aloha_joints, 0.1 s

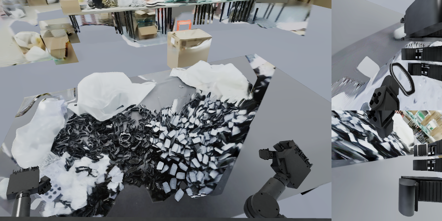R joints -110 88 -135 104 69 96 119, 418 -456 221, 71 15 -69, -15 99 6, 57, tips -59 -58 142, -74 -124 140, -50 -142 138, -6 -90 64. L joints -71 -105 -138 78 -146 -32 -7, 334 617 43, -13 12 -98, 56 83 3, 25, tips -56 89 123, -61 128 121, -30 129 117, -11 105 32. Torso joints 161. Base. Camera 56 -1 831, 71 0 -70, 0 -100 0
[-1.243, -1.839, -2.409, 1.366, -2.547, -0.558, -0.117, 0.20, -0.056, 0.089, 0.123, -0.061, 0.128, 0.121, -0.030, 0.129, 0.117, -0.011, 0.105, 0.032, -1.922, 1.541, -2.348, 1.820, 1.201, 1.678, 2.077, 0.46, -0.059, -0.058, 0.142, -0.074, -0.124, 0.140, -0.050, -0.142, 0.138, -0.006, -0.090, 0.064, 0.161, 0.000, 0.000, 0.000]

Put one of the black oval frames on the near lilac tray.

[-1.263, -1.844, -2.441, 1.330, -2.528, -0.598, -0.117, 0.18, -0.057, 0.088, 0.123, -0.061, 0.127, 0.121, -0.030, 0.129, 0.117, -0.011, 0.105, 0.032, -1.922, 1.541, -2.348, 1.820, 1.201, 1.678, 2.077, 0.49, -0.059, -0.059, 0.142, -0.074, -0.124, 0.140, -0.049, -0.141, 0.138, -0.006, -0.090, 0.064, 0.161, 0.000, 0.000, 0.000]
